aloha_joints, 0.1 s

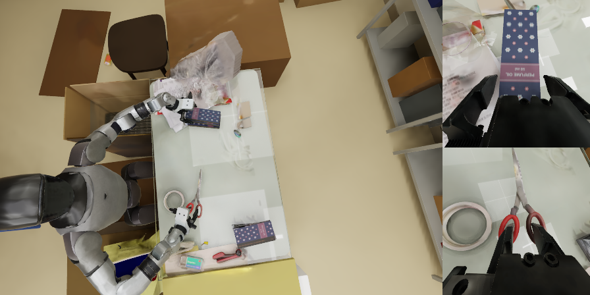R joints -49 -65 70 -4 42 15 15, 288 -109 59, 38 53 -76, 91 -35 21, 31. L joints -30 52 4 39 -10 33 -49, 329 339 63, 60 -19 -78, -29 -96 1, 81. Camera 428 -10 933, 2 19 -98, 99 -12 0
[-0.532, 0.904, 0.064, 0.685, -0.180, 0.572, -0.850, 1.00, -0.847, -1.126, 1.220, -0.064, 0.741, 0.266, 0.259, 0.38]

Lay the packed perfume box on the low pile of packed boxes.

[-0.410, 0.999, 0.152, 0.415, -0.258, 0.768, -0.879, 1.00, -0.868, -0.917, 1.152, 0.329, 0.889, 0.226, 0.451, 0.00]
